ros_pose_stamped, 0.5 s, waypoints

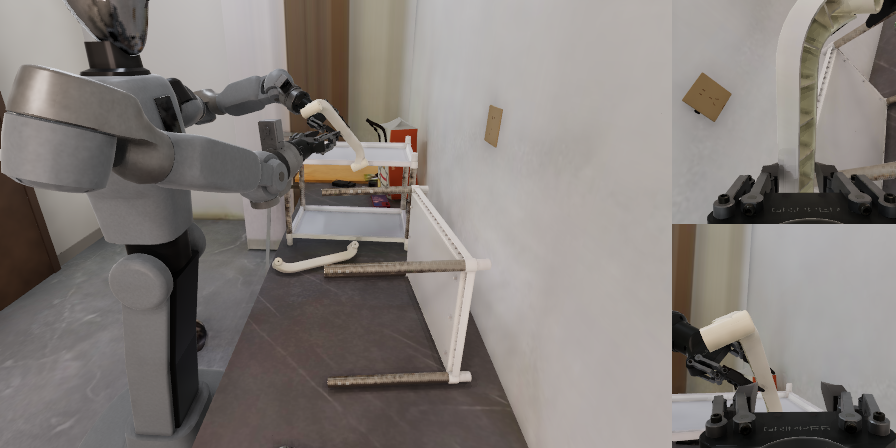R 437 94 468, 39 92 11, 92 -39 7, 58. L 470 253 447, 74 -58 -35, -61 -35 -71, 32. Camera 514 -856 646, -5 91 -41, 100 6 0
right_pose: {position: {x: 0.4368, y: 0.0944, z: 0.4684}, orientation: {x: -0.541, y: -0.388, z: -0.636, w: 0.391}}
right_gripper: {position: 0.0579}
left_pose: {position: {x: 0.4701, y: 0.2534, z: 0.4468}, orientation: {x: -0.592, y: 0.568, z: -0.569, w: 0.055}}
left_gripper: {position: 0.0323}

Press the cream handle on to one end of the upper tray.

right_pose: {position: {x: 0.4711, y: 0.0287, z: 0.5138}, orientation: {x: -0.571, y: -0.250, z: -0.664, w: 0.413}}
right_gripper: {position: 0.0583}
left_pose: {position: {x: 0.4787, y: 0.3349, z: 0.4809}, orientation: {x: -0.503, y: 0.483, z: -0.661, w: 0.278}}
left_gripper: {position: 0.0000}
